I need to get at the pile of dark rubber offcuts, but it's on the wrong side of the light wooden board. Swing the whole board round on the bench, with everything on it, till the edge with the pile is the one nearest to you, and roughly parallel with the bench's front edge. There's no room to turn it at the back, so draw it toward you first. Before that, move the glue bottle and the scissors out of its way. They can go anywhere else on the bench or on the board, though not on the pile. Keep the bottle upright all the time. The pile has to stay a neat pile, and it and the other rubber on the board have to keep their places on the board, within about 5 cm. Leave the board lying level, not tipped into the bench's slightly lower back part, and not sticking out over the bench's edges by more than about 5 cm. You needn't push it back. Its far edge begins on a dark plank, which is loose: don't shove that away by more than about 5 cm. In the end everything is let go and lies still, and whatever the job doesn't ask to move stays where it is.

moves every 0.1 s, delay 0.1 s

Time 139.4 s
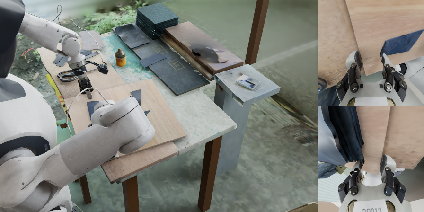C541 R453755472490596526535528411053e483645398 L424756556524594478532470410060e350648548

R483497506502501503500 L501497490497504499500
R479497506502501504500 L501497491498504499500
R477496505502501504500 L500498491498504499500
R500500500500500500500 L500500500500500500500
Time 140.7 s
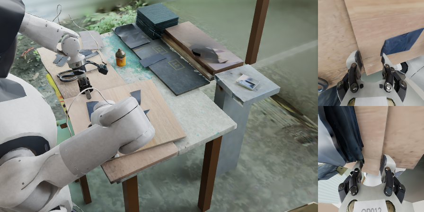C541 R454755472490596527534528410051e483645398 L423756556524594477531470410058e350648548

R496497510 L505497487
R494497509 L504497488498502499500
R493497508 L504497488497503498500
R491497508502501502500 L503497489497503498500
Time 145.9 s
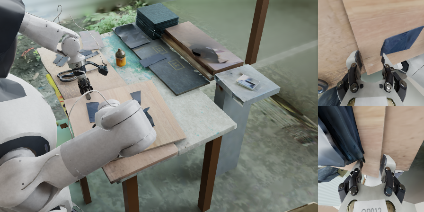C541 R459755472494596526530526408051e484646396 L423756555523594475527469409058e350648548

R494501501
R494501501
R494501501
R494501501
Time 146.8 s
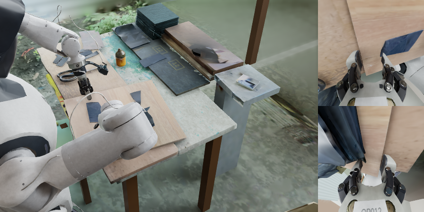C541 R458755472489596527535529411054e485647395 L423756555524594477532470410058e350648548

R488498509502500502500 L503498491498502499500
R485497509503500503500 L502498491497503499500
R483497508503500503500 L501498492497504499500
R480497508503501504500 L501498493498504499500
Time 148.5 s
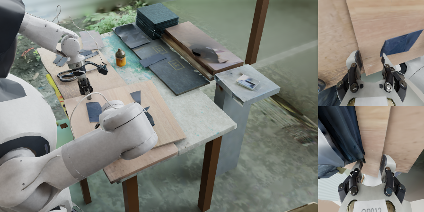C541 R459756472489596527534529411052e485647395 L423756555524594477531470410059e349648548

R493496509 L503498490497502499500
R491496509503501502500 L502498490497503499500
R488496508503501502500 L502498491498503499500
R485496508502501502500 L501498492498504499500
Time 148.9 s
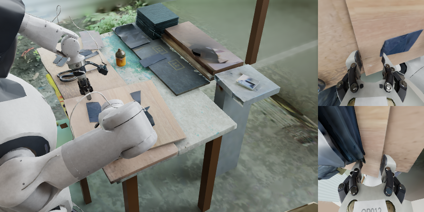C541 R459756473490596526533528410053e484647396 L423756555524594477531470410060e349648548

R482496507502501503500 L500498493498505500500
R479496507502501504500 L500498494498504500500
R500500500500500500500 L500500500500500500500
R500500500500500500500 L500500500500500500500
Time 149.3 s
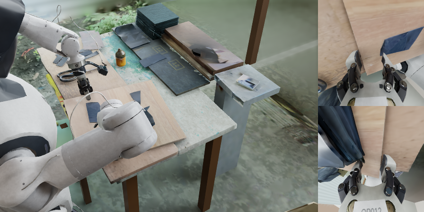C541 R459756472492596526530527409053e484647396 L423755554523594476528470409060e349648548

R504500501 L500500498
R503500501 L500500498
L500500498
L500500498
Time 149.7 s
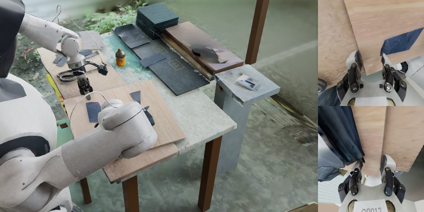C541 R459756472491596525530527409052e484647396 L423755555523594476528470409059e349648548

L500500498
R501498498 L502498501
R501497496 L504497505
R498497495 L509497507500500499500
R494500495 L514498509
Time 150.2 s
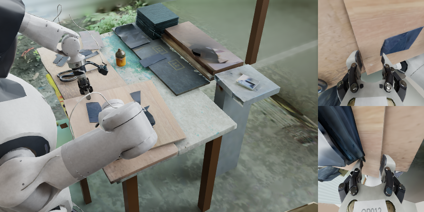C541 R461755472492596527530528409050e485646395 L423755555523594475528469409057e351647548

R492501494 L516499510
R490502494499498501500 L515499510502500499500
R490502494 L515500510502500498500
R492501494 L512500509
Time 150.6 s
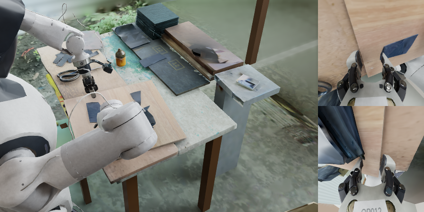C541 R460755471492596527531528409050e484646394 L429755557525594475527469409057e356647548

R492501495 L512500509
R491501495e497496503 L513500510501499499500
R490502495e497496503 L514500511
R491502494 L514501510
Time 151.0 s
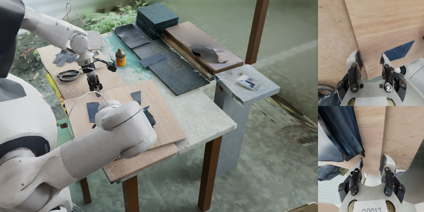C541 R458754471492596527531529409050e484645394 L434754559527593475527468409056e361647549

R490502494499498500500 L514501510502500499514
R490502494 L513501510
R490502494 L513500510501499499495
R491502495 L513500510501499499487
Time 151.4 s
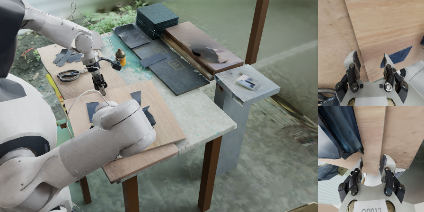C541 R456755470493596527532528410050e484644395 L440755561529593476526468409067e366648549

R490502495 L513501510502499499491
R489502495 L513501510
R489502494 L514500510
R489501494499498501500 L514500510501500499500
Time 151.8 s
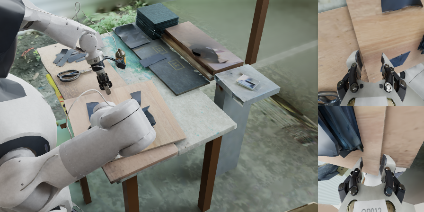C541 R455755470493596528532528410050e484644395 L445755564530592477526468409056e370649548

R490501494 L514501510
R491501495 L513501510
R491502495 L514500510502499499500
R490502495 L513500510
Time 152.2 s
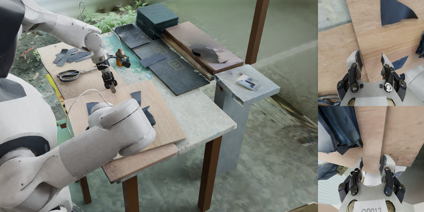C541 R453755469493596528533528410050e483644395 L451755566532592477526468409056e376651548

R489502495 L513501509
R489502494499498501500 L513501510501499499500
R490502494 L513500510
R490502494 L513500510
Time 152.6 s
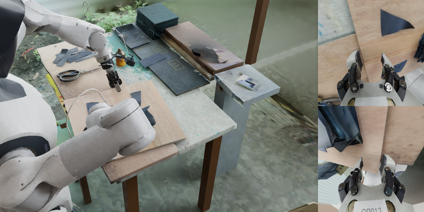C541 R451755468492596528534529410050e483644395 L456755568534591477526468409056e380653547

R490501495 L514500509502500499500
R490501494 L514501509
R490501494499498501500 L513501509
R490502494 L513500509501499499500
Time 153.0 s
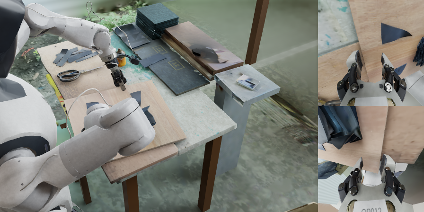C541 R449755468492596528534529410050e483644396 L462755571535591478526468409056e385655546

R491502495 L514500510
R491502495 L514501509
R490502495 L512501508
R491503498 L506502503
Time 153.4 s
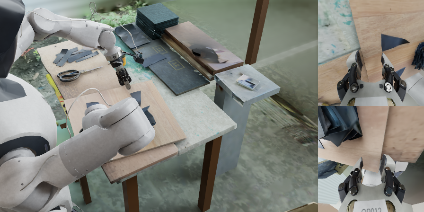C541 R448755467492596528535529411050e483644396 L467755573536591478526468409056e389658545

R491504501 L503503499
R491503502 L503502497501500499500
R489500502 L503500498
R487499503499500502500 L503499497501502500500
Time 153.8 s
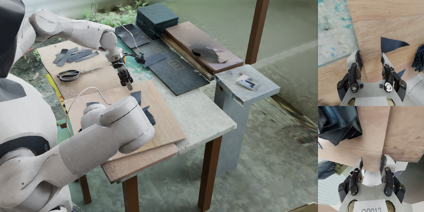C541 R447756468493596527535527410051e483644398 L469755572537591479526468409056e391659544

R485498504500501502500 L503499495500503500500
R485498504500502502500 L504499494500504500500
R484499504500502503500 L505500494500504500500
R483499504500502503500 L506500494500505500500
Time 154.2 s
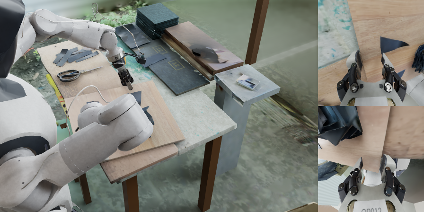C541 R444755468493596526532526409051e482644400 L470755572537591479523469408058e391659544

R483499504501503502500 L505501494500505500500
R483499504501503502500 L505501493500505499500
R482499503500502503500 L505502493499505499500
R483499503500502503500 L505502492499504500500
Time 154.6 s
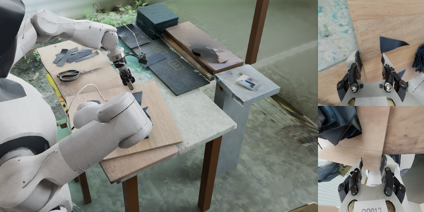C541 R441755469494596526527526407052e481645402 L471755572537590478518470406058e392660544

R483499503501502503500 L505502492500504500500
R483500503501502503500 L505502492500505500500
R484499504500503503500 L505502491499505500500
R484499504500503503500 L505502492499505500500
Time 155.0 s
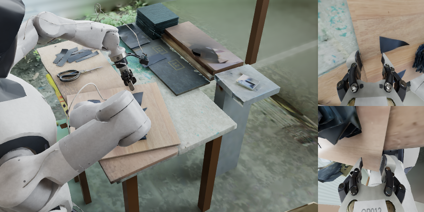C541 R437756470493596526522527406052e480645404 L472755571536590477514470406058e394661543

R484499504501502503500 L505502491499505500500
R487499504501502502500 L504502492499504500500
R488499503 L504502492499503500500
R491500500 L502502495
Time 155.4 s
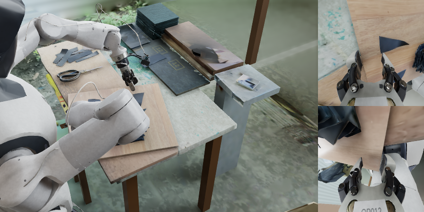C541 R434756471492596526518526405052e480646406 L473755570536590475510470405058e395662542

R494502497 L501502498
R496500495 L500501501
R496498493 L500500503
R496498491 L500499504
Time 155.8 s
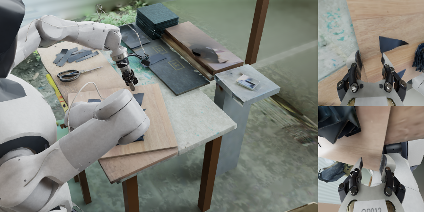C541 R433755471492596527517528406051e480646406 L473755570536590473508469405057e396664542

R496493491 L500493505
R496489491 L500488506
R496486492 L500484507
R496487492 L500483508
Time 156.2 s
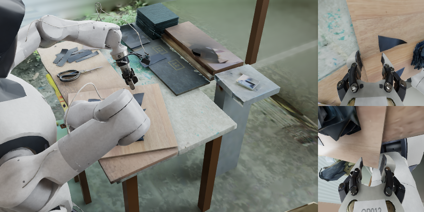C541 R434752469492596528517529406051e480643403 L473752570535590472507468406057e396663542

R496492494 L500489506
R495498495 L501495504
R494501495 L500498503
R495502495 L500499503
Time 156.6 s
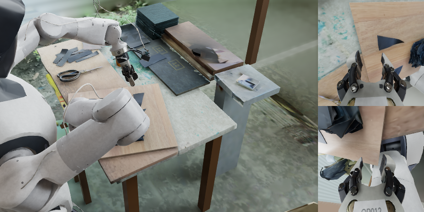C541 R434749469492596528517529406051e480641401 L473749571535589472507468406057e396662542

R495502495 L500499503
R495502495 L500499503
R496501496 L500499503
R498501497 L500499502
R499501498
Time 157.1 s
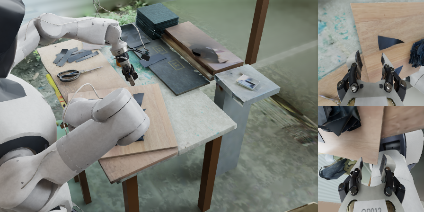C541 R433749468492596527518528406051e480641401 L473749572535590473508468405057e396662542

hold
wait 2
L500499499e499497500
L500497495499498500500e498493501
L500495490497496500500e496487501
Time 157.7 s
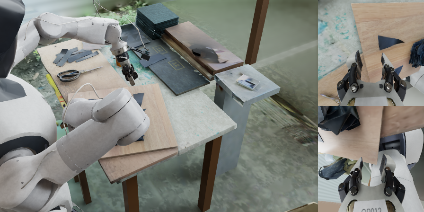C541 R433749467491596527518528406051e480641401 L473748572535590473508469405057e395661542

L497494486495494500500e495482501
L492493485494492501500e493478501
L485494484492489503500e491473500
L479495485491485504500e488470499
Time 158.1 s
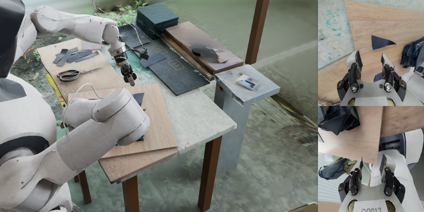C541 R433749467491596527518528406051e480641401 L472745566538587470518461410057e393653542

L470497488491481506500e485468499
L461499490490477507500e481466498
L454501491489474508500e479466496
L445504492489471510500e476467495
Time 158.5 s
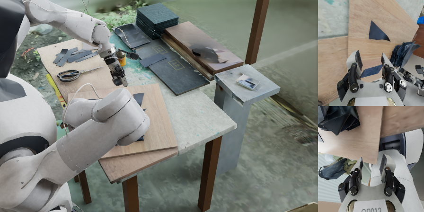C541 R433749467491596527518528406051e480641401 L461744561541586469546451426057e387641541

L439505492489468511500e474468494
L436505490488466511500e472470493
L434506486488466512500e472474492
L435507481487467512500e472477492
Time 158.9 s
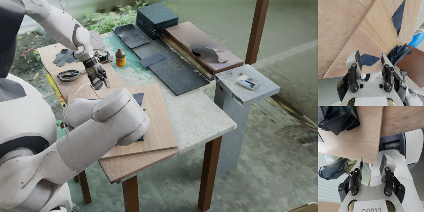C541 R433749467491596527518528406051e480641401 L438746557542587475580451464057e377629539

L439506475487469511500e473480492
L445506473488472510500e475484492
L453504471489475509500e478487493
L463503473490480507500e482490494
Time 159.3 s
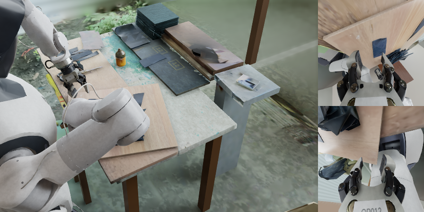C541 R433749467491596527518528406051e480641401 L415748548539589477592462509057e368622536

L473502478492486505500e486494496
L484501487495491503500e492497498
L493500494498496502500e496498499
L498500498
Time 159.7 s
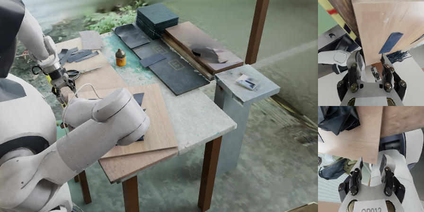C541 R433749467491596527518528406051e480641401 L406749540538589475591470528057e363619534

hold
hold
hold
R500484501e498491493
R499455501e493475479
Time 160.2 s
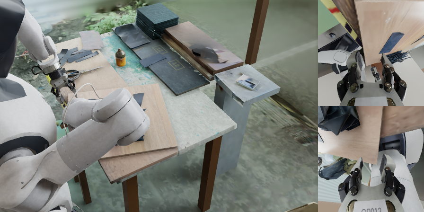C541 R432749467491596526518527405051e479640400 L406749540537589475591470529057e362619534

R499446502e490471475
R500467504e493483485
R500490502
hold
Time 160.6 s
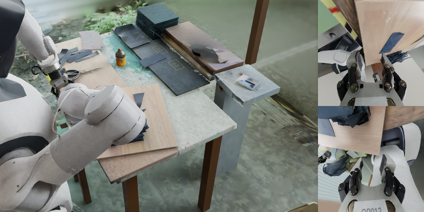C541 R432734467491596527518528406051e477633394 L406749540537589475591470529057e362619534

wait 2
R501499504501501501500e500500500
R506498516504502501500e501502502
R515496533509504501500e502505504
R524495548514506502500e504508505
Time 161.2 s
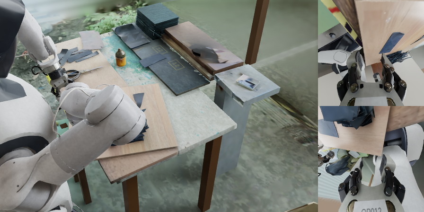C541 R434733472491595531516532407051e478634394 L406749540537589475591470529057e362619534

R533493559518507501500e505510507
R544490566521506500500e505512508
R553486569523505499500e506514509
R562483569525504496500e506516510
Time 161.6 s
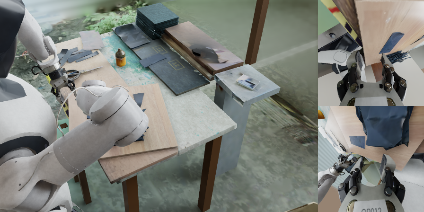C541 R447729497492582557509557418051e479638397 L406749540537589475591470529057e362619534

R567480565526500493500e506518511
R569480556525497490500e506520511
R570482545523494487500e506521511
R564486534520489483500e505522511
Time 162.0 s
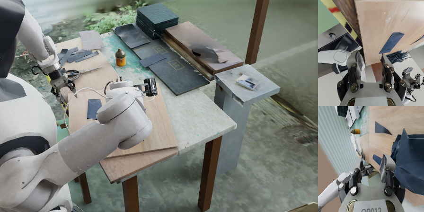C541 R473719522497556583519582446051e482645401 L406749540537589475591470529057e362619534

R558493521517485480500e505523511
R549502509512482477500e504523511
R541514497507480475500e503523510
R534523487502478475500e502523510
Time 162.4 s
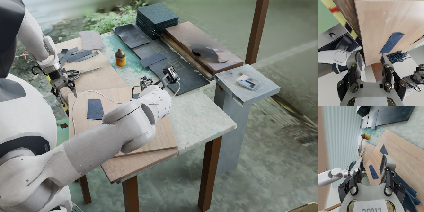C541 R492716530488537592555580475051e483653405 L406749540537589475591470529056e362619534

R530533477496477474500e502522509
R528539469492477475500e501521508
R526542464490478477500e500520507
R527543459487480478500e500519507
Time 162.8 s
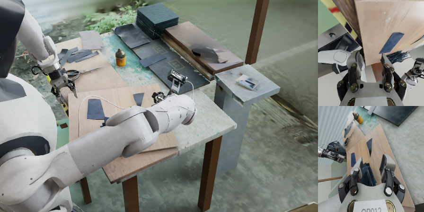C541 R503729520472550582584554497051e484661408 L406749540537589475591470529056e362619534

R526540458486482481500e500517506
R525533461487484484500e499515505
R522527466488488487500e499512504
R517519474491492490500e500508502
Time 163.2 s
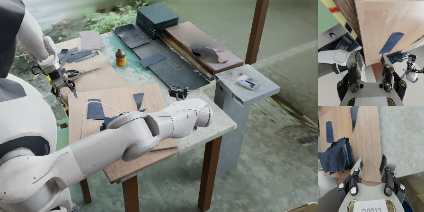C541 R513744503468571563594531512051e484668410 L406749540537589475591470529056e362619534

R509511485495495494500e500504501
R503504494498498498500e500502501
R501502498
hold
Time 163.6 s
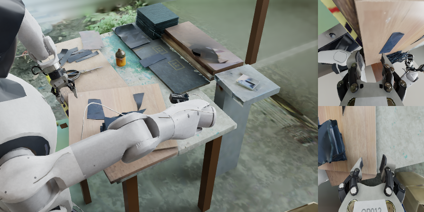C541 R516748498470577556595525516051e484669411 L406749540537589475591470529056e362619534

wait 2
R499506501 L499506501
R498512501 L499512501
R497514501 L498514501
R497514500 L501514501
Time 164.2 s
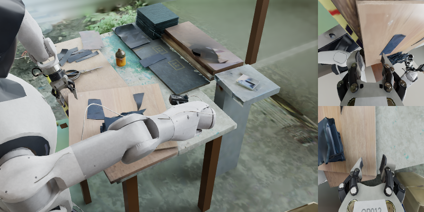C541 R516751498470577556595525516051e484671411 L406751540537589475591470529056e362621536

R497513500 L503514501
R494509499e504503493 L506509501
R491504498e506496490 L508503502
R490498500 L507500503
